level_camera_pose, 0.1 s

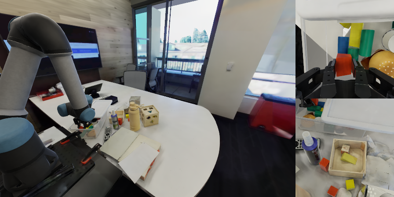R -535 567 640, -40 92 4, 92 40 6, 29. Camera 646, 0 43 90, 100 0 0
R366642410460592504592540506029

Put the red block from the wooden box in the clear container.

R366642410460592504592540506004
